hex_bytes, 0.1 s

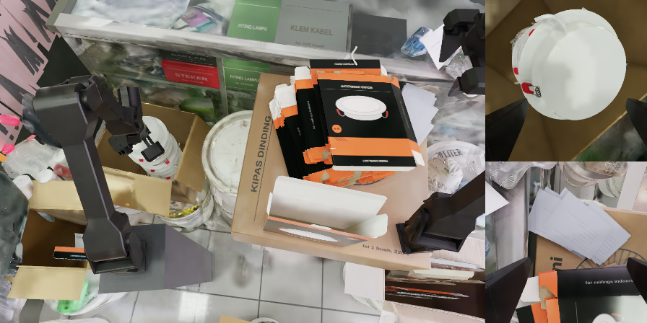R 425 530 396, 0 100 -2, -4 -2 -100, 86. L -340 860 425, -21 92 32, -55 -38 74, 86. Camera 684, -2 93 36, 100 2 0

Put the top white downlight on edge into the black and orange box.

8008008008008008000047FE804808800800800000
